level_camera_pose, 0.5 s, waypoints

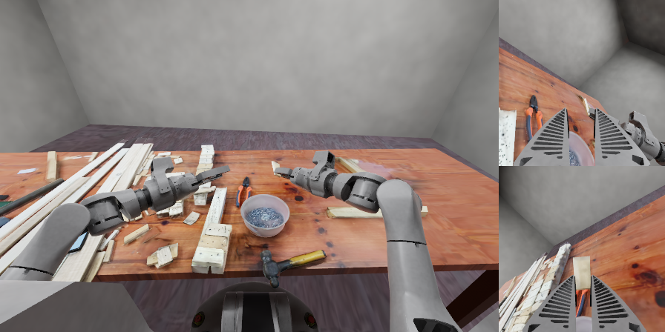R 121 426 640, -48 38 79, 78 60 18, 26. L -90 374 564, 72 13 69, 54 -72 -44, 47. Base. Camera 580, 0 53 85, 100 -1 0
R530606410452538579578560518026 L477594391572513569554428456047 B500500500

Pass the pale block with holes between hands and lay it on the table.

R535626423491564576598518497000 L461612388554542573583459462049
